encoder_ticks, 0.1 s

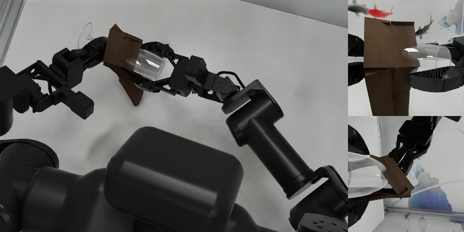R joints -22 -20 58 -82 -19 -5 32, 357 177 211, 12 97 -20, 99 -12 1, 69. L joints 40 67 -5 -120 -33 3 5, 375 260 221, 77 -45 -46, -48 6 -87, 8. Camera 59 -5 1301, 17 5 -98, 27 -96 0
1801,1821,2709,1121,1828,1987,2411,69,2497,2811,1993,684,1673,2081,2100,8

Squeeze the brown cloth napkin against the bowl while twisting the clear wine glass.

1800,1822,2709,1122,1828,1987,2411,67,2406,2684,1879,855,1481,2015,2379,0
